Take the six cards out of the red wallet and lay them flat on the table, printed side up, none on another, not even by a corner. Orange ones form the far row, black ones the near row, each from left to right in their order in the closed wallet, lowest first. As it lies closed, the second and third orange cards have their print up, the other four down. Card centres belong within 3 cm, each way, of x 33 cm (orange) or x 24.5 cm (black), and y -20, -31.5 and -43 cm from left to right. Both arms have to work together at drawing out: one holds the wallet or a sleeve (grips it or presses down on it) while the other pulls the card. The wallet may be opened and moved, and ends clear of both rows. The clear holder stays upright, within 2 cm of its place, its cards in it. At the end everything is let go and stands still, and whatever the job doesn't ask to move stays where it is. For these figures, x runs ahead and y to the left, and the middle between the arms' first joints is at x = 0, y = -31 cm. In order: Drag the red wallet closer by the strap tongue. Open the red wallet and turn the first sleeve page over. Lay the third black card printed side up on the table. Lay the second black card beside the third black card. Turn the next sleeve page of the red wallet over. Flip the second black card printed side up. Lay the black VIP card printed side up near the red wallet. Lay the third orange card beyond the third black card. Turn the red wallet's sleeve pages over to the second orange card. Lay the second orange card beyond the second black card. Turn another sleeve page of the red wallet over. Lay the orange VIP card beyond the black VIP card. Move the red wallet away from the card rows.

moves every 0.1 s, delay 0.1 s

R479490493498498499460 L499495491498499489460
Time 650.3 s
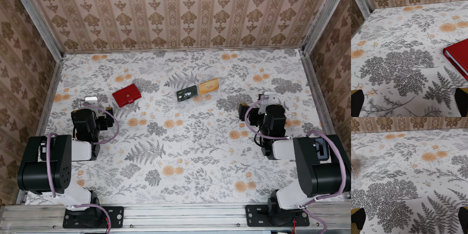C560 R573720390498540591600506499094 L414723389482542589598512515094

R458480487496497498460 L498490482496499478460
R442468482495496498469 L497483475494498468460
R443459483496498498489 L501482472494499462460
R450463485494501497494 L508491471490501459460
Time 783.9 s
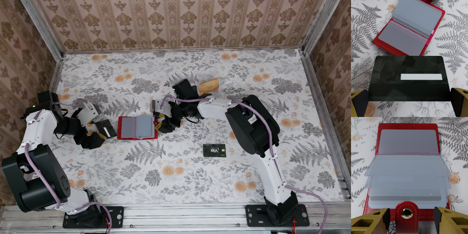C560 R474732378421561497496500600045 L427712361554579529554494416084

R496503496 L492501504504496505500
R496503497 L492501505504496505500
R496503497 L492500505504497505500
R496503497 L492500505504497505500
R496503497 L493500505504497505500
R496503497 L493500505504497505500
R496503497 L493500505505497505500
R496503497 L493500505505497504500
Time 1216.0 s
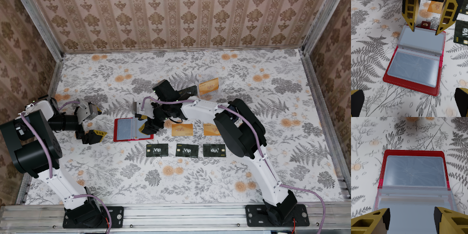C560 R459730374422563494492501600045 L427719372579555528534499406094

R519486504501501495500
R523486508503501496500
R519488509504501498500
R513499506503500498500
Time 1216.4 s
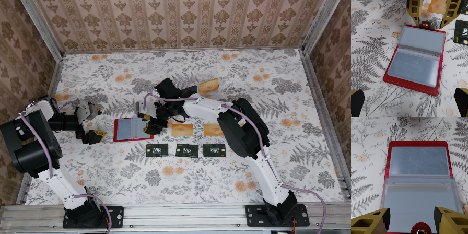C560 R464728374425566493493502600045 L427719372579555528534499406094

R508510502
R505512500
R504514500
R503516500
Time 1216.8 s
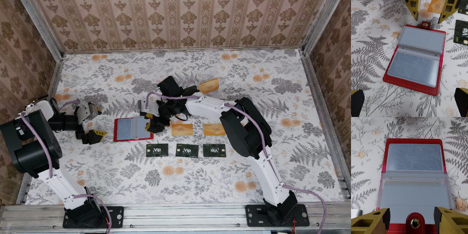C560 R465728375426567494493501600045 L427719372579555528534499406094

R503518500
R502518501500500498500
R500518503
R499519504
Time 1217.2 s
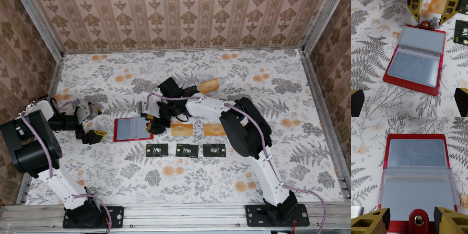C560 R466729374427568494493502600045 L427719372579555528534499406094

R499521503
R499520503
R500520504
R500521504
R500520503
R499520503
R500520503
R500520503
R500520503
R500521503
R500520503
R500519502
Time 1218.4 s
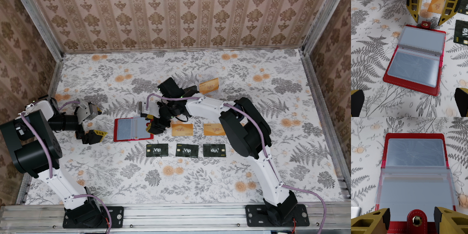C560 R466730375427568494493501600045 L427719372579555528534499406094

R500514501
R500512502
R500512502
R500512502
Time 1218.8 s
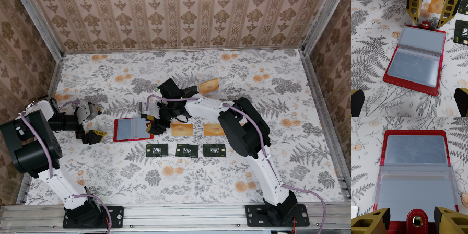C560 R466731375427568494493501600045 L427719372579555528534499406094

R500512501
R500512501
R500512501
R500512502
R500513502
R500512501
R500510501
R500508501
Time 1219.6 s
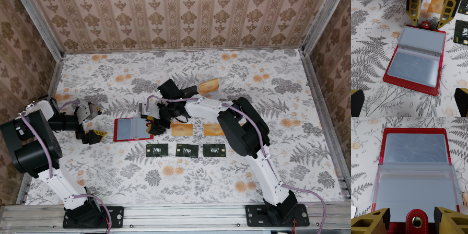C560 R466732375427568494493501600045 L427719372579555528534499406094

R501508501
R501508501
R500508500
R500508501
R500508501
R501508501
R500508501
R500508501
R500508500
R500511501
R500513501
R500515502
R500516502
R500514501
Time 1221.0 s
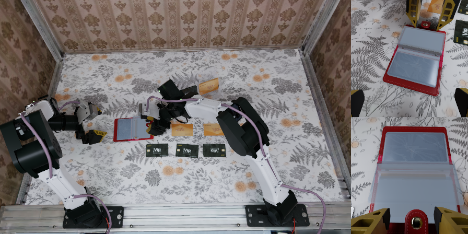C560 R466734375427568494493501600045 L427719372579555528534499406094

R500511501
R500509501
R500508501
R500509501
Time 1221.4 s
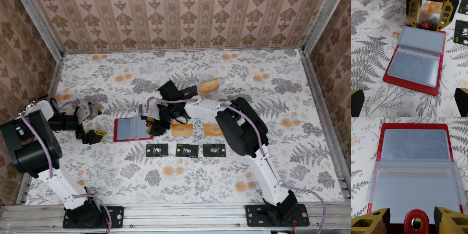C560 R466735375427568494493501600045 L427719372579555528534499406094

R500508501
R500509501
R500509501
R500508501
R500508501
R500508501
R500508501
R500508501
R500507501
R500504501
R501503500
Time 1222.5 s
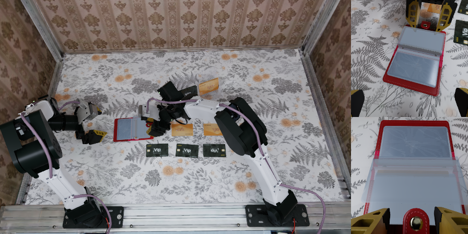C560 R466736375427568494493501600045 L427719372579555528534499406094

R501503500
R501503500
R501502500
R501502500
R501502500
R501502500
R501503500
R501503500
R501502500
R503502500
R504502500
R506502500
R507502500
R505498500
R504494499499501500500
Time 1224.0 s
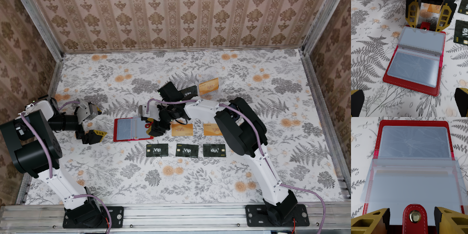C560 R465736376427568494492500600045 L427719372579555528534499406094

R501493499499501501500
R497492499499502502500
R493492499499502503500
R490493498499501504500
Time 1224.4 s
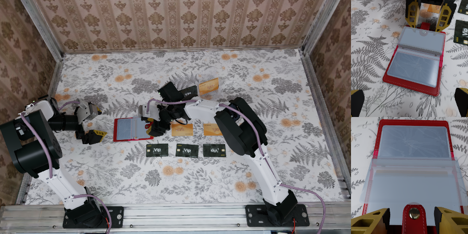C560 R465736376426567495493500600045 L427719372579555528534499406094

R488493499499501504500
R485493498498501504500
R483494497498501504500
R481492498498501504500
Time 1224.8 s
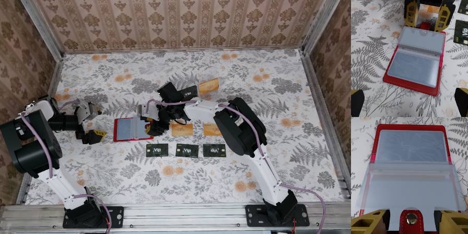C560 R464736376425566496493499600045 L427719372579555528534499406094

R480490499498501503500
R481489500499501503500
R483488500
R485488500
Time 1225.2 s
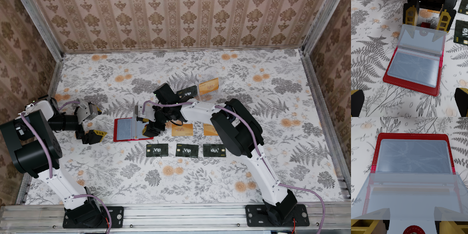C560 R460736375424565495493500600045 L427719372579555528534499406094

R485486502
R485485502
R488486502
R491488501
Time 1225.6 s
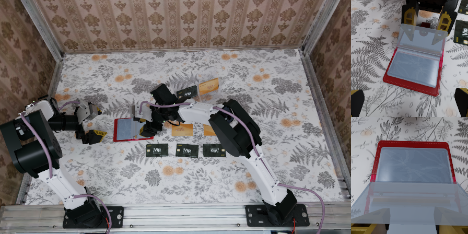C560 R457735375423564495493499600045 L427719372579555528534499406094

R494491501
R495492501
R496493500
R497495499
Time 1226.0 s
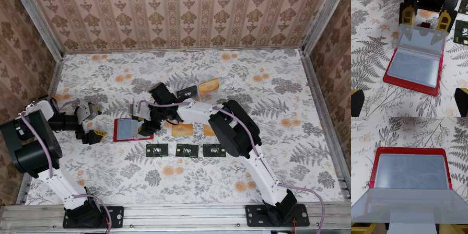C560 R456734376423563496493498600045 L427719372579555528534499406094

R497495499
R498496499
R499498499
hold
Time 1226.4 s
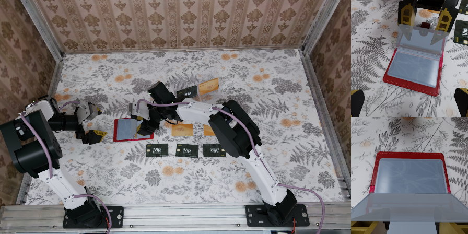C560 R455732376422563496494499600045 L427719372579555528534499406094

hold
hold
R496498499
R491495498499500498500
